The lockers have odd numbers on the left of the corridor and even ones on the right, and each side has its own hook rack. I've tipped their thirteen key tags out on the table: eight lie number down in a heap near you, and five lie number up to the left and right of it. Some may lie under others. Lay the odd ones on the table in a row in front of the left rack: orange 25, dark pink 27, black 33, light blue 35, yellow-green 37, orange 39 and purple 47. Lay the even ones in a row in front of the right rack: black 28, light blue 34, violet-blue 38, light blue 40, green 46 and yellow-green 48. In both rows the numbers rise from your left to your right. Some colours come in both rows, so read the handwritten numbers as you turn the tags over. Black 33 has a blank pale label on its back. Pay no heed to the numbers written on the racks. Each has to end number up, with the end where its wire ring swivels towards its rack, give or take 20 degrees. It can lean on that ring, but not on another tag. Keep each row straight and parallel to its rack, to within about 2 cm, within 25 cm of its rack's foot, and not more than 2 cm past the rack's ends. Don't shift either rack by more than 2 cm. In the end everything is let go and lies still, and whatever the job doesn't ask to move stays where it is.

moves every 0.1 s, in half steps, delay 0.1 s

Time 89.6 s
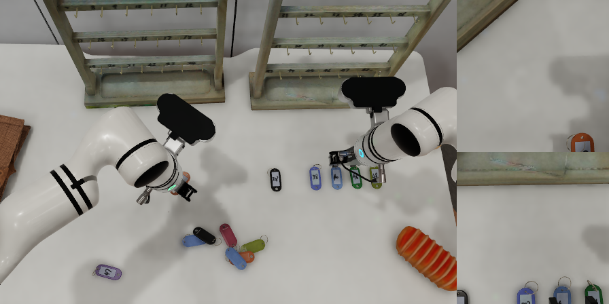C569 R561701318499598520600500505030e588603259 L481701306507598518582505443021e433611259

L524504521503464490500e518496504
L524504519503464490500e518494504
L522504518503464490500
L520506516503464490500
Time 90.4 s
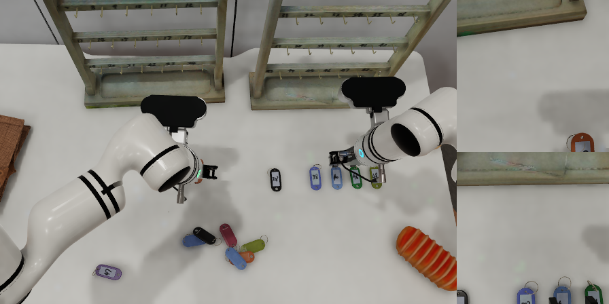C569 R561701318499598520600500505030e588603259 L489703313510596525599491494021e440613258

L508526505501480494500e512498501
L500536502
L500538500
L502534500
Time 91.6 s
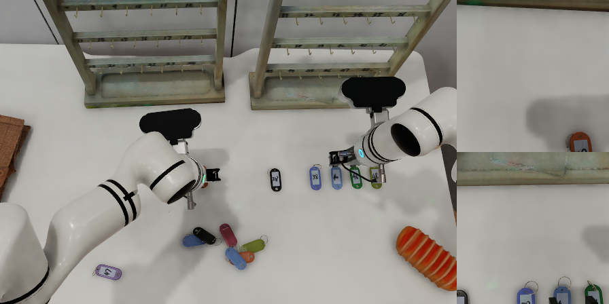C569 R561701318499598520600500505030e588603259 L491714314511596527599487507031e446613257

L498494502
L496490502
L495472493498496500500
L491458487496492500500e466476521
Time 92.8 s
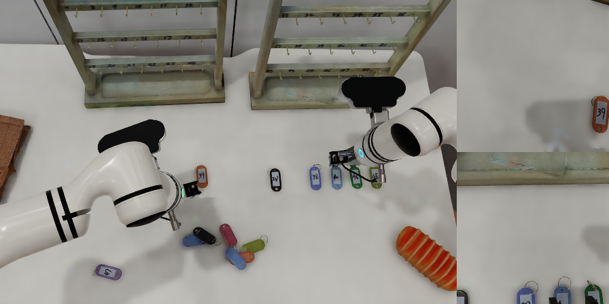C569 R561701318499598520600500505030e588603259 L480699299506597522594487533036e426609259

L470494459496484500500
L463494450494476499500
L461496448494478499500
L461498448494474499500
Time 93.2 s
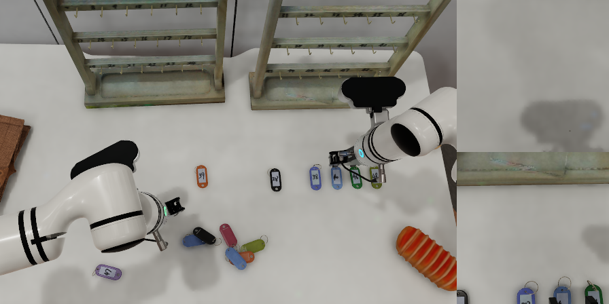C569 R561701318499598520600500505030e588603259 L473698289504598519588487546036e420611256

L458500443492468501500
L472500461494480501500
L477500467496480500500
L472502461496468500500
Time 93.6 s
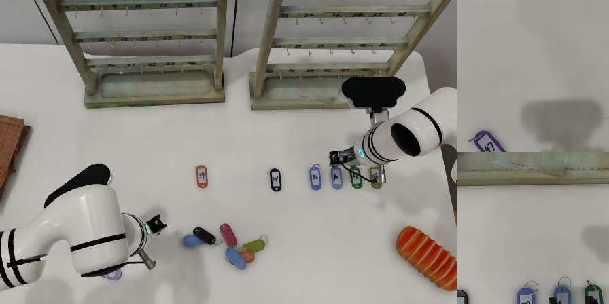C569 R561701318499598520600500505030e588603259 L467698280501599515578490562036e415614251

L467504454494464501500e491528467
L472504459494466501500
L486504476496478502500
L488504481496480502500
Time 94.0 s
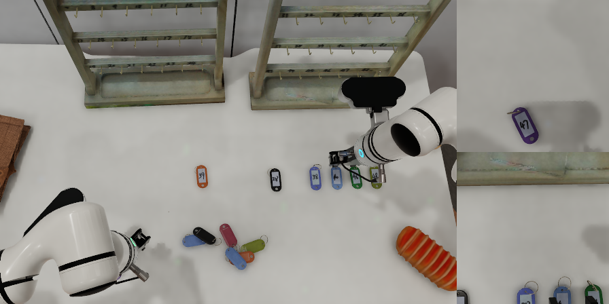C569 R561701318499598520600500505030e588603259 L461698272497599511562493578036e413618246

L486504480496474502500
L486504480496478502500
L492506485498480502500
L491506487498478502500
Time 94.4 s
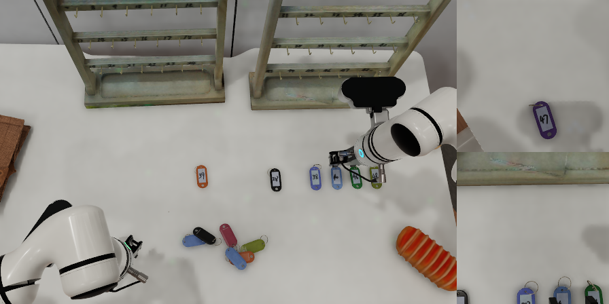C569 R561701318499598520600500505030e588603259 L458699269494600507549496587036e414620244

L492506485498480502500
L491504491498484502500
L493506491498482502500
L495510491498476504500
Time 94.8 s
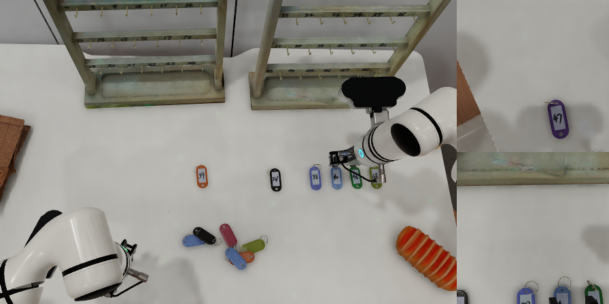C569 R561701318499598520600500505030e588603259 L457700266492600505537498593036e415621243

L495510489498476504500
L496506496500486502500
hold
hold
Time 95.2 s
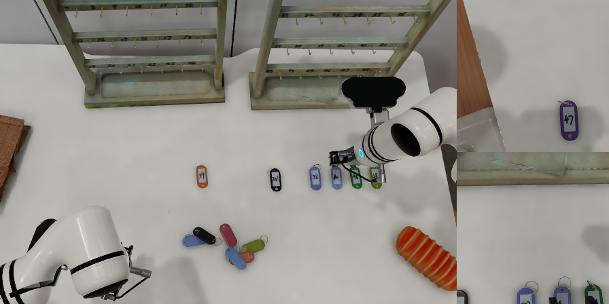C569 R561701318499598520600500505030e588603259 L456702265490599503525500597036e416623242

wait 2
L479514504
L461530508
L453542511
L461546508
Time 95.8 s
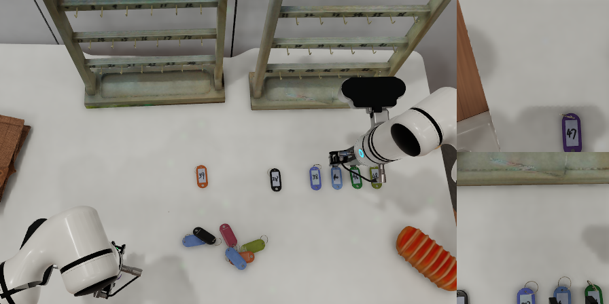C569 R561701318499598520600500505030e588603259 L451706266490599503525500597036e414623240

L477540506
L490532501
L498522500
L498518500
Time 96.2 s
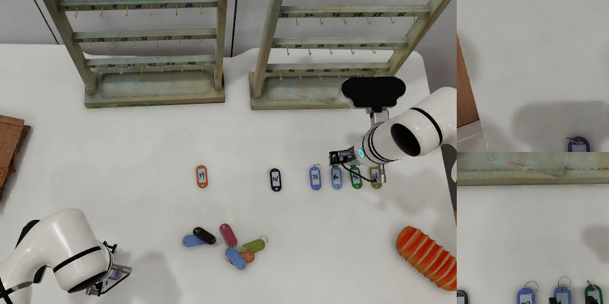C569 R561701318499598520600500505030e588603259 L447713267489599503524500597036e411623237

L500512500
L500508500
L500504500
L500504500
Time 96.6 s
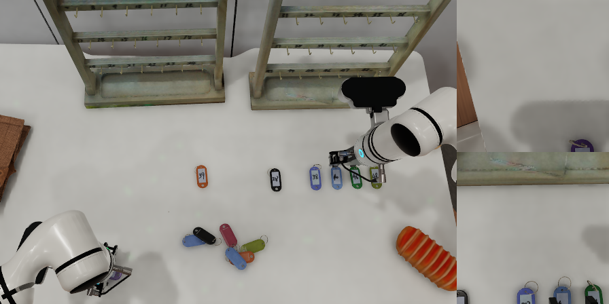C569 R561701318499598520600500505030e588603259 L447715267489599503524500597036e412624237

L500504500500500500495
L500502500500500500495
L500502500500500498491
L502502500500500498491
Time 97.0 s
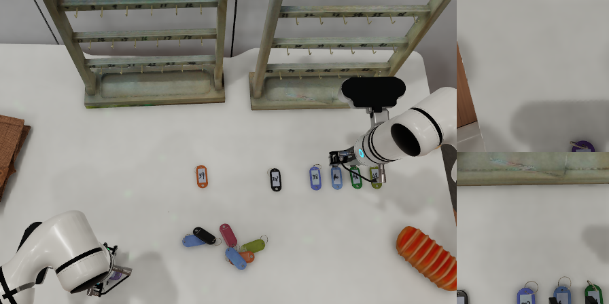C569 R561701318499598520600500505030e588603259 L447715267489599503524500597031e412624237

L500502502500500500491
L500502502500500500491
L502498502500502500491
L502494502500502500493
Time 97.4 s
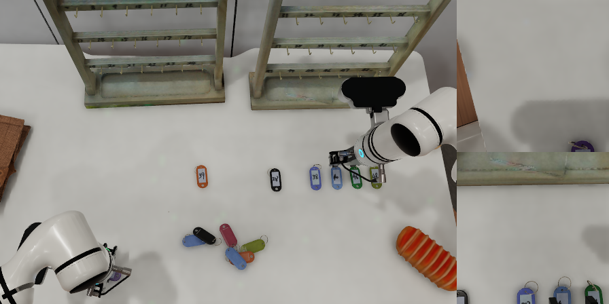C569 R561701318499598520600500505030e588603259 L447716267490599502524500597021e412624237

L502478502500500500495
L500462500500500500495
L500444502500500500506
L502432502
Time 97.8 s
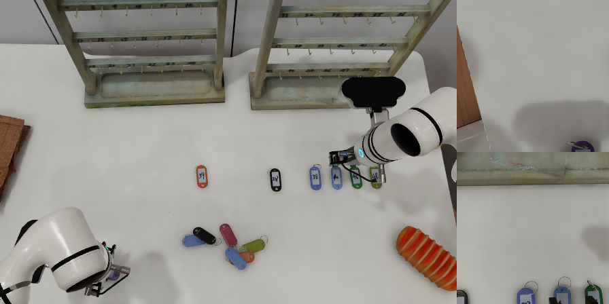C569 R561701318499598520600500505030e588603259 L447710267489599502524501597021e411623238

L502456504e496496502
L502484504e499504494
hold
hold
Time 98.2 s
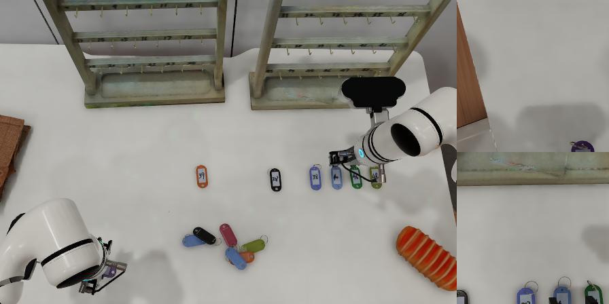C569 R561701318499598520600500505031e588603259 L447703267489599502524501597021e411622239

hold
L520490518502514496500
L542478537505528494500
L537482534506520497500
L538490536504518498500
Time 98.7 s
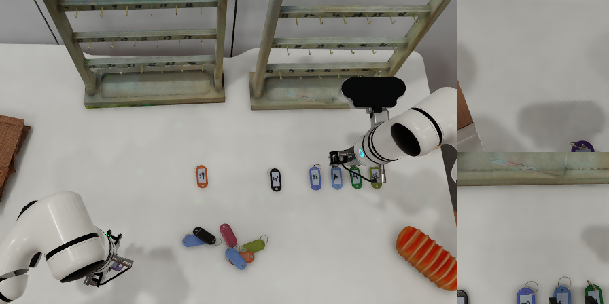C569 R561701318499598520600500505031e588603259 L451701271492600505535498594021e412621242

L548494543504522498500
L559492552507524495500
L541494534504516496500
L540496536504516498500
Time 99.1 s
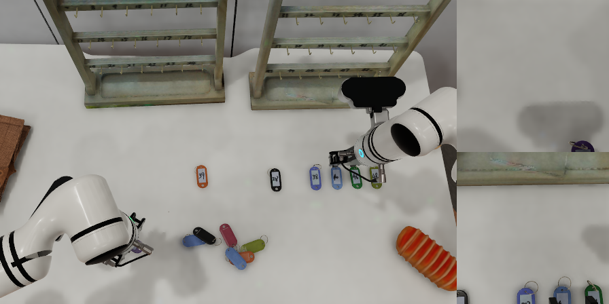C569 R561701318499598520600500505031e588603259 L460700279494599509548495587021e418619248

L550498543504522498500
L559496552506526497500
L539496534504516498500
L539498534504516498500
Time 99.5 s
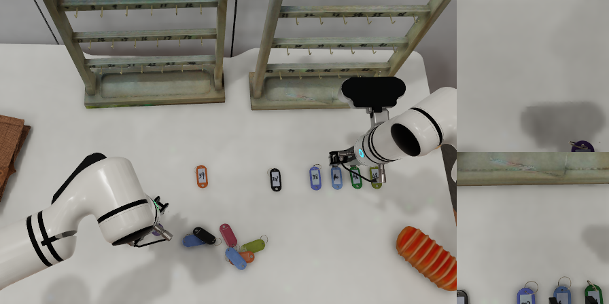C569 R561701318499598520600500505031e588603259 L469699288497599513561492579021e424616253

L550500541504524498500
L554498546506524499500
L552500546508526499500
L555502548508532499500
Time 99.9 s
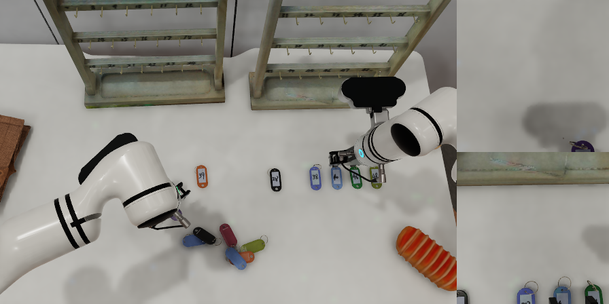C569 R561701318499598520600500505031e588603259 L478699296499599517573489568021e431614256

L543502535506524499500
L540502536508524499500
L548504543510534501500
L554504546512538501500e539476516
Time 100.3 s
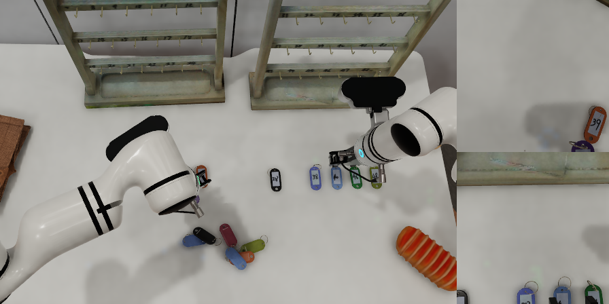C569 R561701318499598520600500505031e588603259 L487700304504597522585485550021e437611259

L550506543514536501500e537476514
L542506541514536503500
L540508536514538503500
L537514532514536503500
